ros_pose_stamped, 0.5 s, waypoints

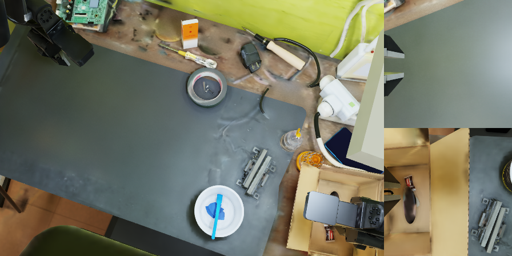R 271 -305 153, 2 2 -100, 99 12 2, 9. L 419 402 105, -1 -1 -100, -95 31 0, 20. Camera 157 -23 873, 25 10 -96, 36 -93 0
right_pose: {position: {x: 0.2709, y: -0.3053, z: 0.1529}, orientation: {x: 0.662, y: 0.749, z: 0.011, w: 0.001}}
right_gripper: {position: 0.0091}
left_pose: {position: {x: 0.4187, y: 0.4021, z: 0.1048}, orientation: {x: 0.588, y: -0.809, z: 0.001, w: 0.004}}
left_gripper: {position: 0.0197}

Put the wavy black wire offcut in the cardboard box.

right_pose: {position: {x: 0.2679, y: -0.3135, z: 0.0764}, orientation: {x: 0.658, y: 0.753, z: -0.001, w: -0.003}}
right_gripper: {position: 0.0000}
left_pose: {position: {x: 0.4187, y: 0.4022, z: 0.1049}, orientation: {x: 0.588, y: -0.809, z: 0.001, w: 0.004}}
left_gripper: {position: 0.0212}
